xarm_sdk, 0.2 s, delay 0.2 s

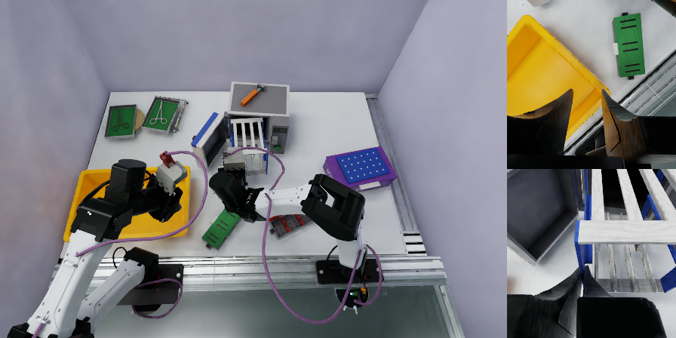R 326 50 111, 97 5 -23, 6 -100 1, 3. L 160 207 202, 50 -50 -71, -71 -71 -1, 35. Camera -168 7 956, 49 -2 -87, -3 -100 1
right.set_servo_cartesian([326.1, 50.5, 111.1, 178.5, -76.6, 4.6])
right.set_gripper_position(31)
left.set_servo_cartesian([159.7, 206.5, 202.2, -179.4, -45.0, -45.5])
left.set_gripper_position(362)

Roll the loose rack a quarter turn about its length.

right.set_servo_cartesian([342.2, 45.2, 121.3, 186.0, -81.3, -7.2])
right.set_gripper_position(0)
left.set_servo_cartesian([159.9, 206.5, 202.2, -179.2, -45.0, -45.7])
left.set_gripper_position(369)
